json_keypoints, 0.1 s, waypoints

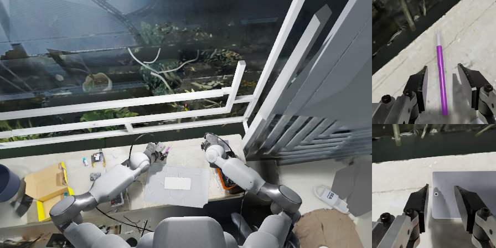R 595 -132 39, 52 1 -86, 2 -100 0, 32. L 550 119 36, 48 -32 -82, -56 -83 0, 35. Camera 52 10 1366, 45 -1 -89, -1 -100 1
{"right": {"points": [533.2, -133.3, 142.0, 594.4, -105.8, 39.1, 595.7, -158.2, 39.2]}, "left": {"points": [492.1, 157.8, 134.1, 534.4, 96.0, 36.4, 564.9, 141.6, 36.2]}}

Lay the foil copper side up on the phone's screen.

{"right": {"points": [532.2, -134.0, 141.4, 594.5, -106.2, 39.3, 595.7, -157.9, 39.0]}, "left": {"points": [493.8, 159.7, 134.6, 536.9, 98.9, 36.9, 566.7, 143.6, 36.9]}}
